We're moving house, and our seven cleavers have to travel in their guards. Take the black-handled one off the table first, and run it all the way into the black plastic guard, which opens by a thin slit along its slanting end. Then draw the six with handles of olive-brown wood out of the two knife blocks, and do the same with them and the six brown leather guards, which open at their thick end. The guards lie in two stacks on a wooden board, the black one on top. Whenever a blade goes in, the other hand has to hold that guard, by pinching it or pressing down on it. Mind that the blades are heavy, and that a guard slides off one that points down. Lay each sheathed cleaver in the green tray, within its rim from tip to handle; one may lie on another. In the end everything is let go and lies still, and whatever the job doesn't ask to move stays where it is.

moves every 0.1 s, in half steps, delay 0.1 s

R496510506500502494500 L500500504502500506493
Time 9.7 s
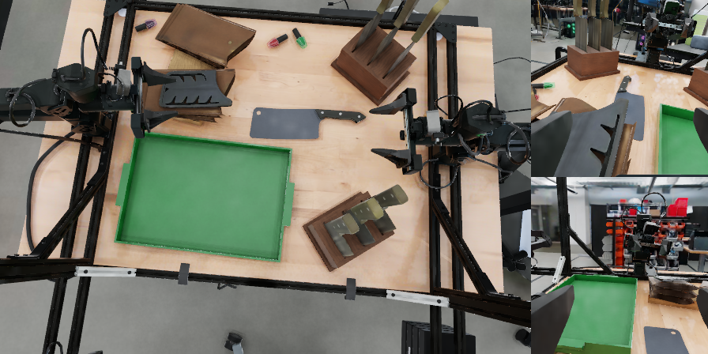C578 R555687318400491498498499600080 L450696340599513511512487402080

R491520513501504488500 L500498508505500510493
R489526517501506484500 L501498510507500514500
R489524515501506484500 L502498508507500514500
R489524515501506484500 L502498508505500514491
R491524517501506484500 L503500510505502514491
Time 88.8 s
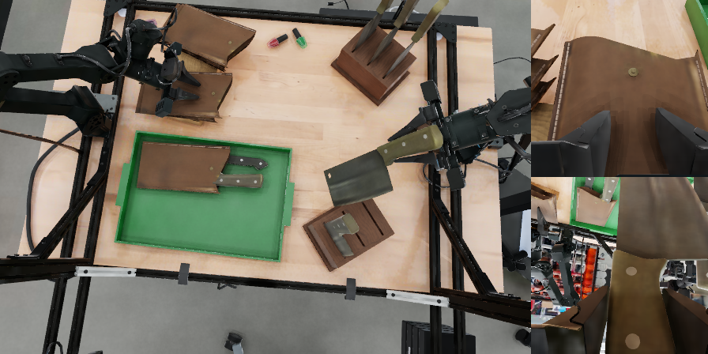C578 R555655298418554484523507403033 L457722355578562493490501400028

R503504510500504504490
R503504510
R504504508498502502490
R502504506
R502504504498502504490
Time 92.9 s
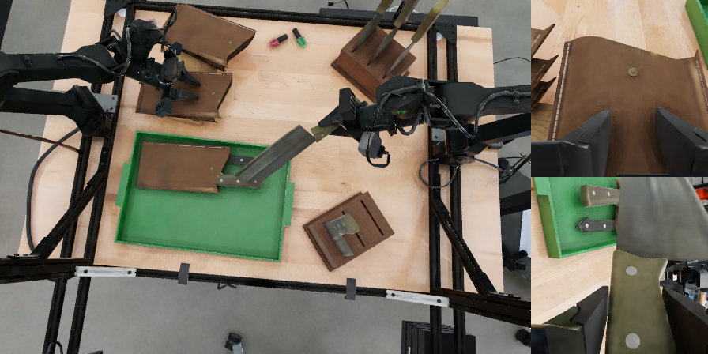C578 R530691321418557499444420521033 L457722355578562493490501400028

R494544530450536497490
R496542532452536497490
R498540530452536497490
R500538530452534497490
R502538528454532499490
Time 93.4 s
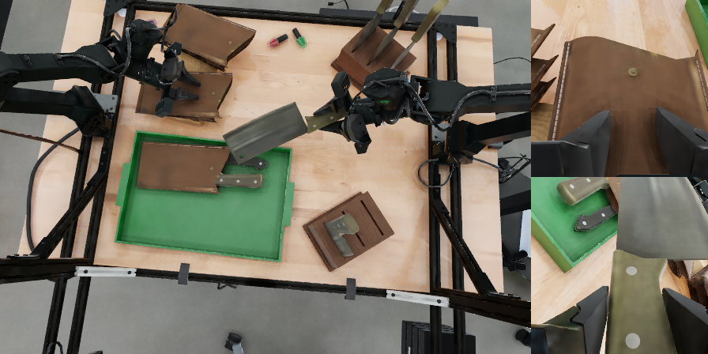C578 R529701329419559501458441568033 L457722355578562493490501400028

R504536526458532501490
R506534526460532500490
R505532524460528498490
R507530522462526498490
R507526518466524500490
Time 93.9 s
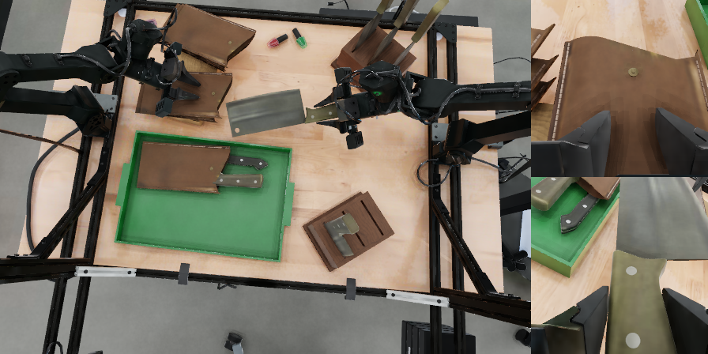C578 R530710336420559502480470593033 L457722355578562493490501400028

R507524516470524502490
R507522516472522502490
R507520514474518500490
R507516512478516499490
R507512510482514501490
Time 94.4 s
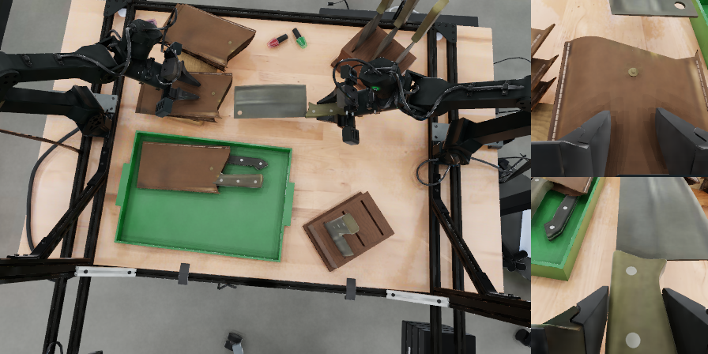C578 R532715340420560503500494600033 L457722355578562493490501400028

R504510506486510501490
R502508504490506501490
R500504502494504500490
hold
hold
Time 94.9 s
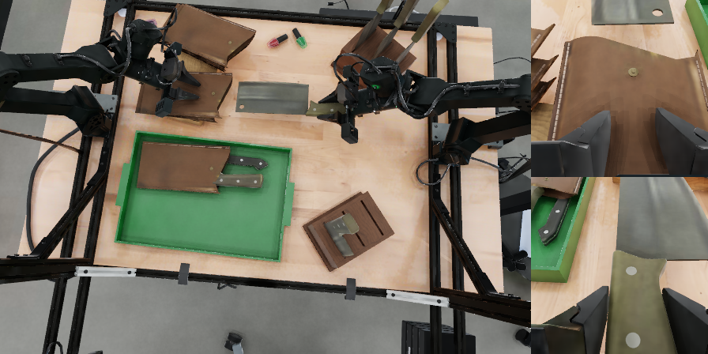C578 R533717341420559503506504600033 L457722355578562493490501400028

hold
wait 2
R494500500
R488500501
R484500503
R482502501
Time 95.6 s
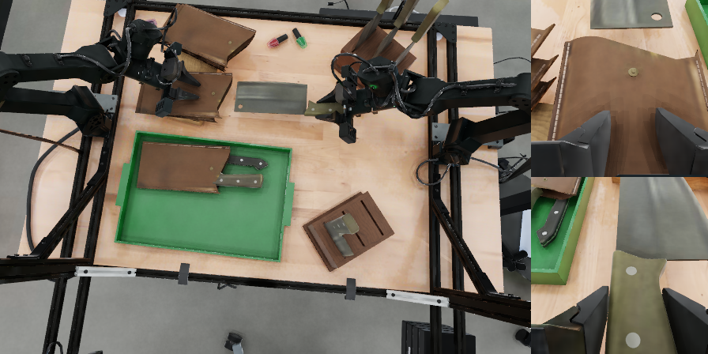C578 R531717341420560503507504600033 L457722355578562493490501400028

R478502501
R472502502
R474500502
R474500504
R472500504
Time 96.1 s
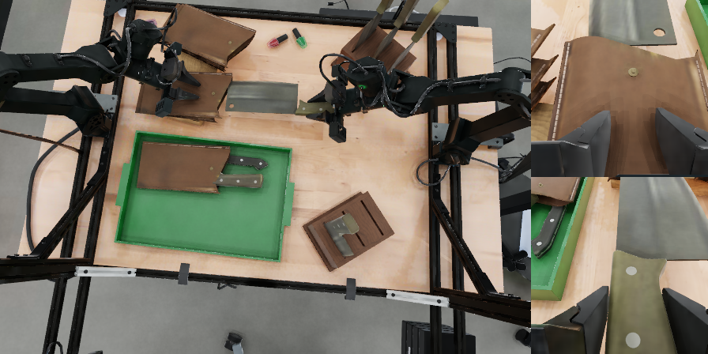C578 R525718342420560503507504600033 L457722355578562493490501400028

R470502504
R470502504
R470502502
R470500504
R470502502
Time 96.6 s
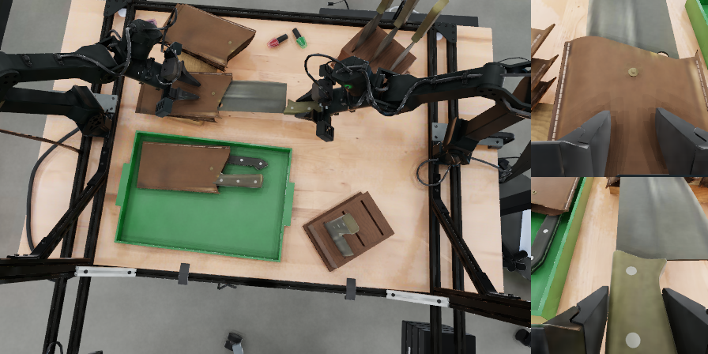C578 R518719342420560503506504600033 L457722355578562493490501400028

R474502502
R474502502
R472502504
R470500504
R470502502
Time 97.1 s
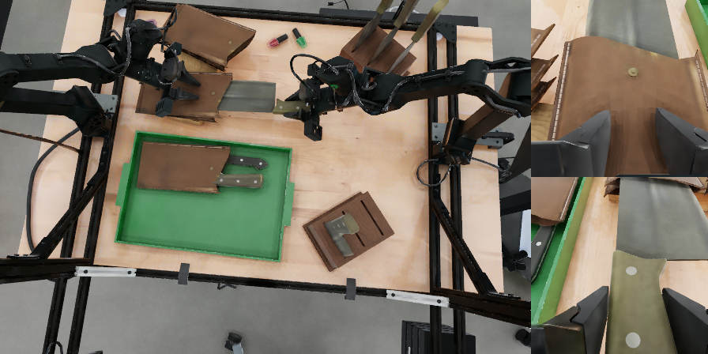C578 R511720343420560503507504600033 L457722355578562493490501400028

R470502502
R470502502
R470502504
R470500502
R480500501
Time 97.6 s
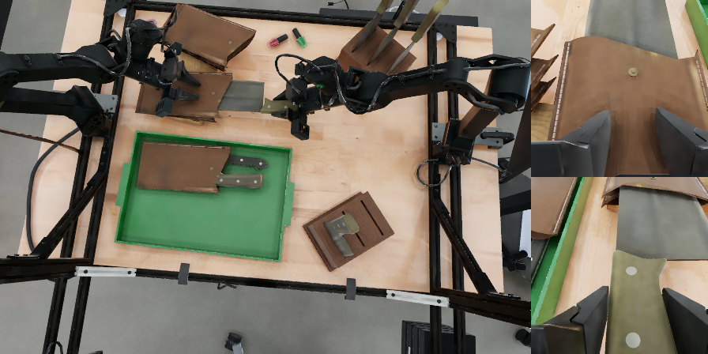C578 R504720344420560503506504600033 L457722355578562493490501400028

R480500501
R474502504
R470500504
R470500502
R470500502
